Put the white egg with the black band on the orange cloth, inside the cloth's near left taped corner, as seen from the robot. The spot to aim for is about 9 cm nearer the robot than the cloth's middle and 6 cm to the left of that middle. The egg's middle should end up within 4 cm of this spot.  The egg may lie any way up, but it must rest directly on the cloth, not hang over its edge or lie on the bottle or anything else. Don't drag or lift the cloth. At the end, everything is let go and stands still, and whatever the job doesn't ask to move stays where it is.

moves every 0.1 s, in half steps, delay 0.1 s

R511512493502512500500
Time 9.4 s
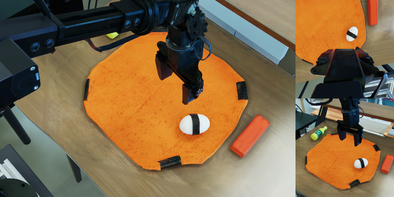C560 R510628330505600492442509581056

R522526488504522501500
R529546483507536502500
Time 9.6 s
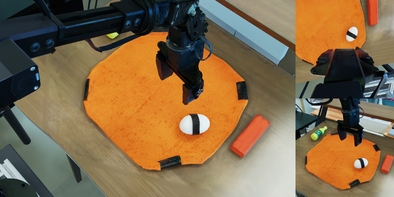C560 R511628329505600493444509582056

R530566478507546504500
R520572481504546509500
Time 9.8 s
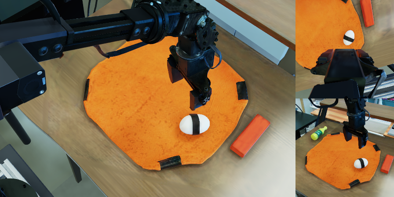C560 R515631328506600496456506589056

R509566487504546509500
R504550493506540507500
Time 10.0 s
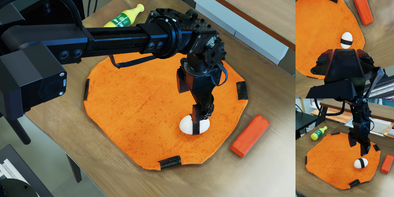C560 R517637327504600498471503596056

R499538494503530505500
R497524497501518504500
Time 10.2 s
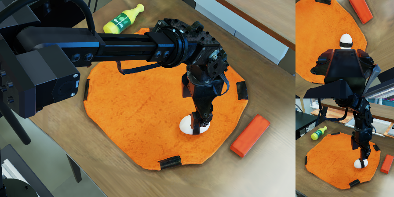C560 R518640326502600500483500599056

R496516499499506504500
R496512501
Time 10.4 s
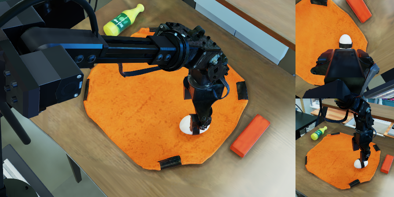C560 R518641326502600500487500599056

R496512501
R496510501
R496510501
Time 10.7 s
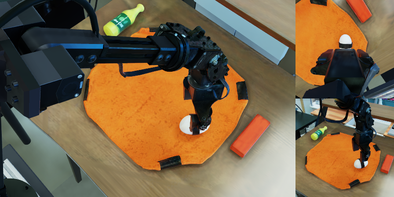C560 R518642326502600500487500599056

R496508501
R498504500
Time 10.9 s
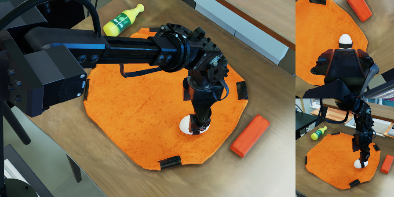C560 R518642326501600500488500599056

hold
hold
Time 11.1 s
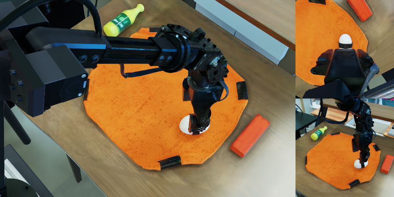C560 R518643326501600500488500599056

R505514497
R511524495
R509532494
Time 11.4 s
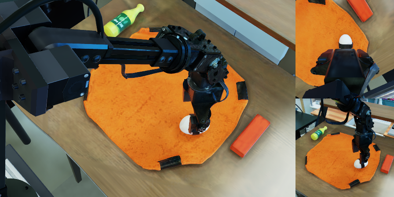C560 R518644326501600500488500599056

R507532496
R504526499
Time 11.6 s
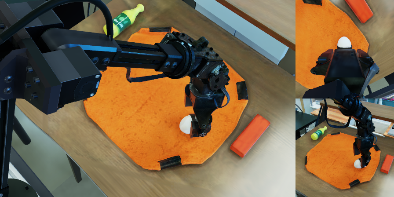C560 R519647325500600500489500599056

R500518498
R500514498
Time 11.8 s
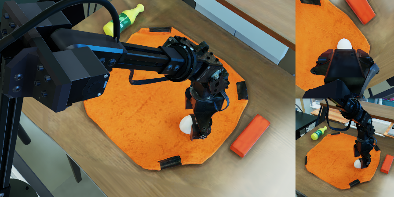C560 R519650325501600500489500599056

R500514498
R500516498
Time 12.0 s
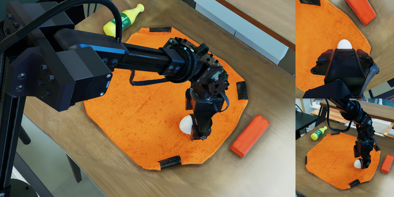C560 R519651325501600500489500599056

R500516498
R500516498
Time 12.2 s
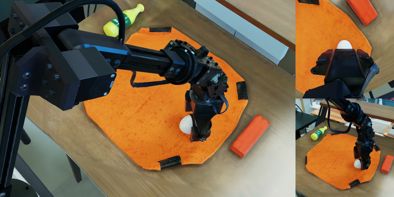C560 R519652325501600500489500599056

R500512498
R500506498
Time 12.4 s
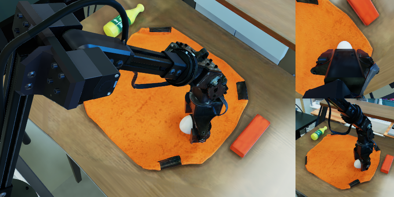C560 R519654325501600500489500599056

hold
hold
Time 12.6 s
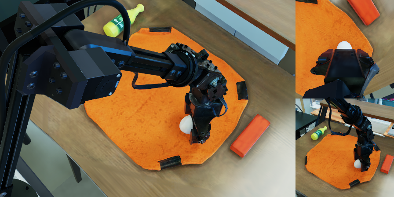C560 R519654325500600500489500599056

hold
R500500500500498500460
R500500498500500500460
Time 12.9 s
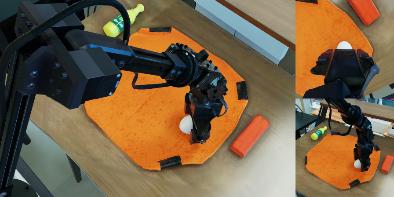C560 R519654325500600500489500599049

R500500500502500500460
R500502500500500500462
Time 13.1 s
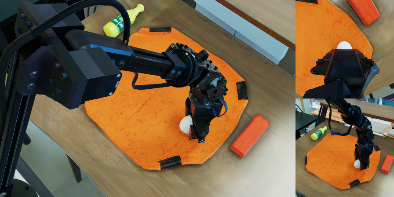C560 R519654325501600500489500599039

R500500498500500500462
R500500498500500500462
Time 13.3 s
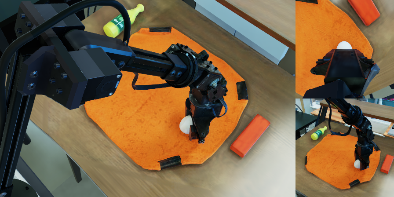C560 R519654325501600501489500599039

R498486500
R498472500
R493454504
R487446505
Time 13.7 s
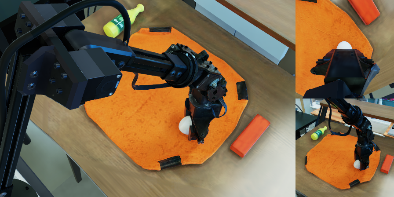C560 R518654325499600499489500599039

R493456506
R500476506
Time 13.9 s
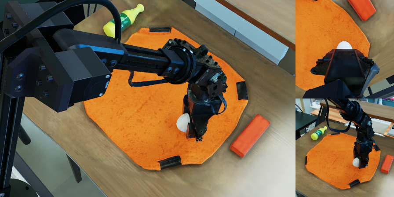C560 R518650325498600500490500599039

R499490502
R499490502
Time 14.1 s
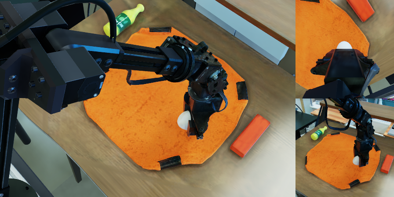C560 R518649325499600500490500599039

R499492502
R499492502
R500492502
R499494502
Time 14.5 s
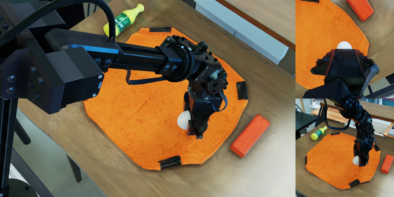C560 R518648325499600500490500600039

R499496502
hold
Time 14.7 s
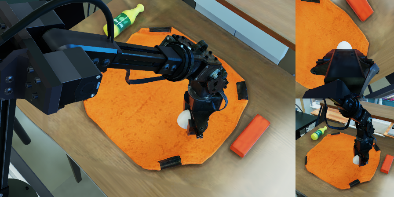C560 R518648325499600500490500600039

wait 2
R479492507
R460482514
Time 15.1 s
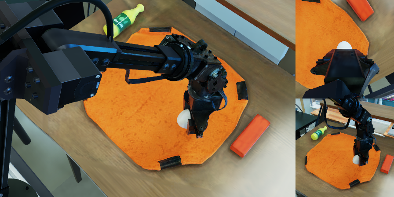C560 R517647325499600500491500600039

R429476528
R408478537
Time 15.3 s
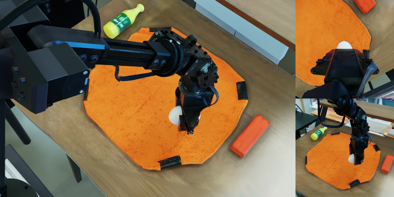C560 R512646326499600500492500600039

R387486545
R380490548501494498490
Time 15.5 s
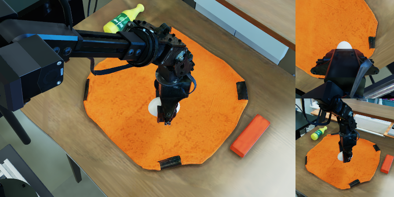C560 R502644330498600499494500600039

R387504545502492500490
R401516543501490498490
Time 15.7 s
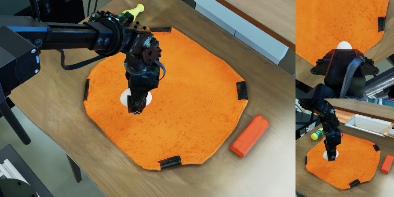C560 R490643334497600499495501600039

R436538526501494498490
R465556515500492500490
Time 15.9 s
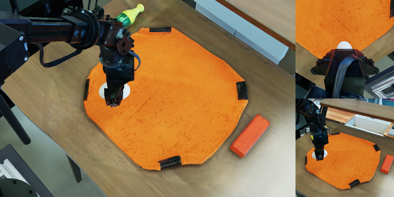C560 R481645338498600501493499600039

R486556503
R497554495
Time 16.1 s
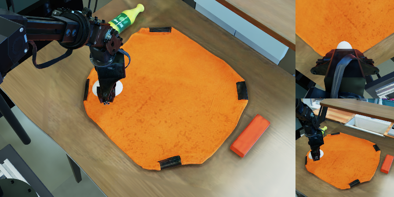C560 R479648340500600503491497600039

R497538495
R499526496
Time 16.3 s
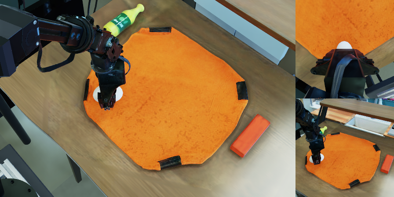C560 R479652340499600502491498600039

R500516498
R500512498
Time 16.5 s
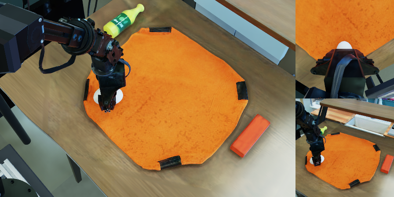C560 R479653340499600502491498600039

R500510498
R500508498
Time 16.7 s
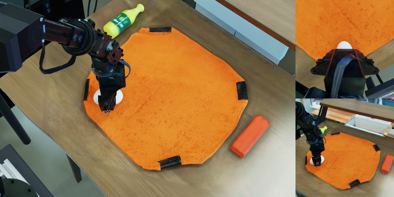C560 R479654340499600501491499600039

R500508498
R500508498
R500506498
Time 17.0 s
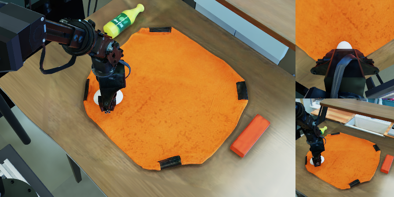C560 R479654340499600501491499600039

hold
hold
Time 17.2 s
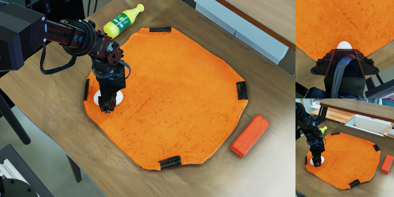C560 R479654340499600501491499600039

hold
R500502500500500500518
R500500500500500498518
R500500500500500500515
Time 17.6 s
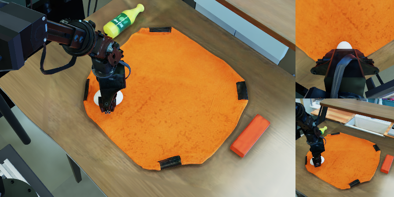C560 R479655340499600501491499600047

hold
hold
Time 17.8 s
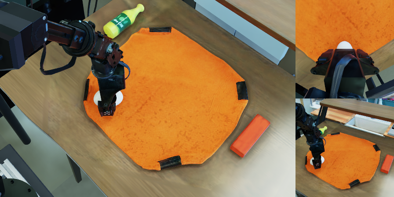C560 R479655340499600501492499600055

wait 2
R500486500
R500472500
R502446501
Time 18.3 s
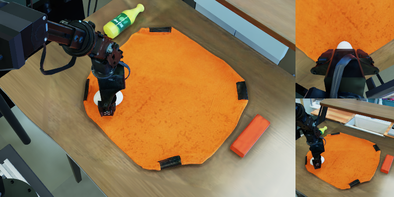C560 R479655339499600500492500600055

R501426504
R504414509505500497500
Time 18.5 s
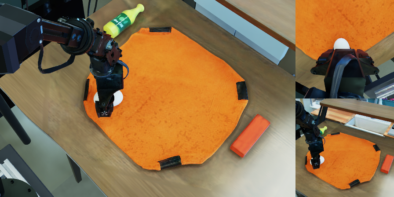C560 R478651337496600497492503600055

R504414507505500497500
R507442511507500496500
